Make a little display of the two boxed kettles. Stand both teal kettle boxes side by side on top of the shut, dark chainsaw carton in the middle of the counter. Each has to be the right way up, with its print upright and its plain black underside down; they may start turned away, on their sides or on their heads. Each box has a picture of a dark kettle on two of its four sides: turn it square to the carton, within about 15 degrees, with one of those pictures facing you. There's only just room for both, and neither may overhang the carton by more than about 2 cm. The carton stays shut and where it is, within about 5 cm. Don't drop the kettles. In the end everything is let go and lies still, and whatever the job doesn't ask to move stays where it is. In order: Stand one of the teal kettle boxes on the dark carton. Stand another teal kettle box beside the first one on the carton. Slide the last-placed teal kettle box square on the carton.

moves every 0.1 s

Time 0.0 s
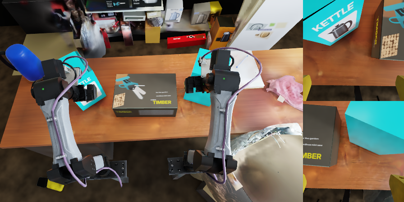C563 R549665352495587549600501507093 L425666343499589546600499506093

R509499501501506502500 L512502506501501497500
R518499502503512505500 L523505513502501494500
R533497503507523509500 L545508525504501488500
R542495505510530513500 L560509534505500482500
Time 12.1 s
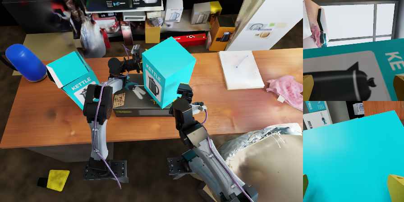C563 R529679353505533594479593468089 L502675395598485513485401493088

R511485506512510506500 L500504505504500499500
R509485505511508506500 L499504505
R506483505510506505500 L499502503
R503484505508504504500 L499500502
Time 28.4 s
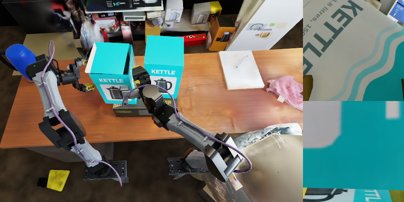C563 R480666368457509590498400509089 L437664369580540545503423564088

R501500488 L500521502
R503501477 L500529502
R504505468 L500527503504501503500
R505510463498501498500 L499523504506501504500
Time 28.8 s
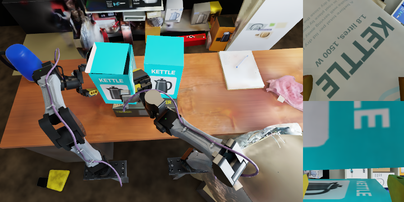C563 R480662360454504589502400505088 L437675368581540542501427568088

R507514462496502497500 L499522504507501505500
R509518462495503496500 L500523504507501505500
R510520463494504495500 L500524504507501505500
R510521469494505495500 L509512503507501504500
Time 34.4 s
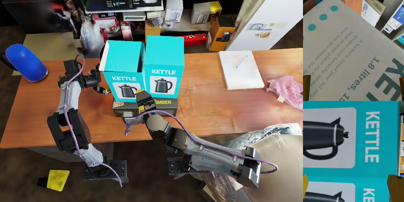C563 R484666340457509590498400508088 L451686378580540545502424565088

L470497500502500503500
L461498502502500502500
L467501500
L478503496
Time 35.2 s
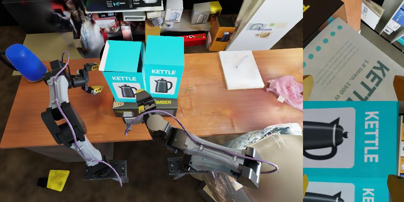C563 R484666340457508590498400508088 L437685378579541545503423564088

hold
hold
hold
hold
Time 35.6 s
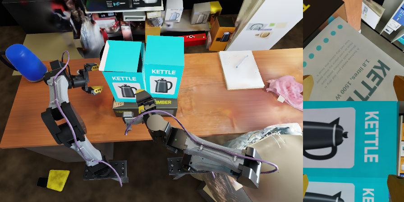C563 R484666340457508590498400508088 L437685378579541545504423564088

hold
hold
hold
hold
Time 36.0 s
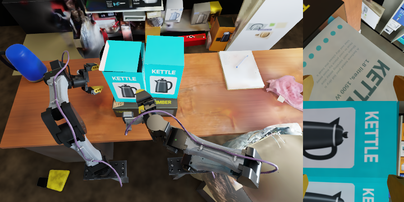C563 R484666340457508590498400508088 L437685378579541545504423564088

hold
hold
hold
hold
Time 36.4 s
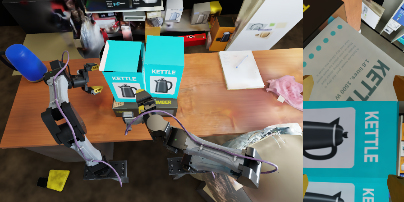C563 R484666340457508590498400508088 L437685378579541545504423564088

hold
hold
hold
hold
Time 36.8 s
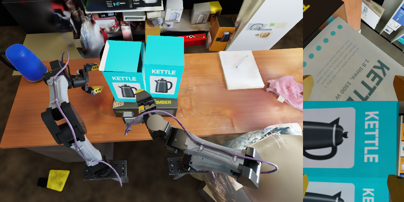C563 R484666340457508590498400508088 L437685378579541545504423564088

done
